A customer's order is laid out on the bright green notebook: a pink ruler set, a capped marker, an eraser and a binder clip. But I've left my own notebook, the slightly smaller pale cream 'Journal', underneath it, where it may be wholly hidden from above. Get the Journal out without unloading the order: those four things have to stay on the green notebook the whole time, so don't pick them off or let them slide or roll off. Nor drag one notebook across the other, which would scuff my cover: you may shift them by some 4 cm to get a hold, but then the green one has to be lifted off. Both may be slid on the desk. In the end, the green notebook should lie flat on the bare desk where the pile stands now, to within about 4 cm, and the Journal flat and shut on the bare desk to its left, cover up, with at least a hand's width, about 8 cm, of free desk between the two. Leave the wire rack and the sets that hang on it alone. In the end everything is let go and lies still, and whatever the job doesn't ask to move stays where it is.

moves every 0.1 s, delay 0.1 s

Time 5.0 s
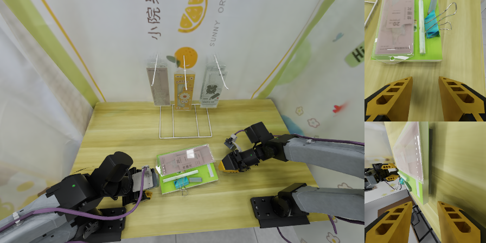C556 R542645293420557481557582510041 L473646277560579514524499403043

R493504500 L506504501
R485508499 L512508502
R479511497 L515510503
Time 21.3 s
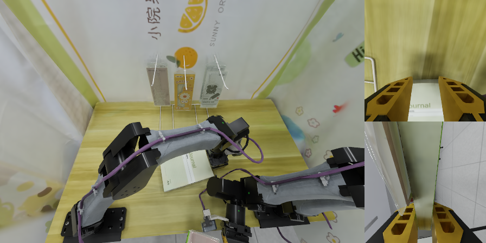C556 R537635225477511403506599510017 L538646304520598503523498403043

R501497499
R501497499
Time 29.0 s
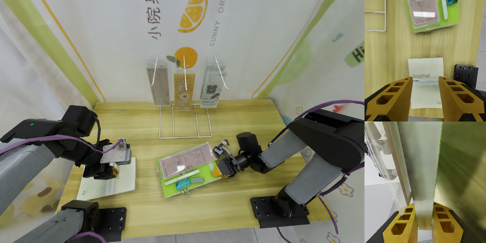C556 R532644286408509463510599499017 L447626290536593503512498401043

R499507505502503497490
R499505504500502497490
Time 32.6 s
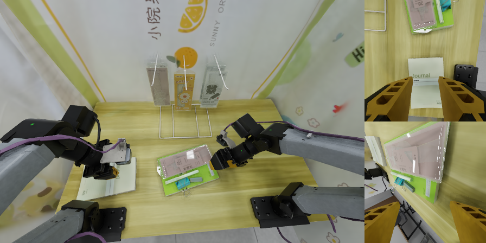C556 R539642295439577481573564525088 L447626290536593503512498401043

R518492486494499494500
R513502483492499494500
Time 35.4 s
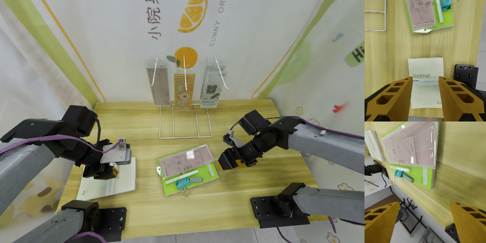C556 R544638292443579476576561522088 L447626290536593503512498401043

hold
hold
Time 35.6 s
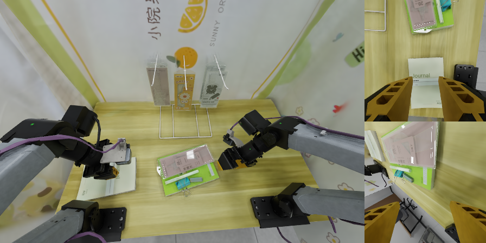C556 R544638292443579476576561522088 L447626290536593503512498401043

done
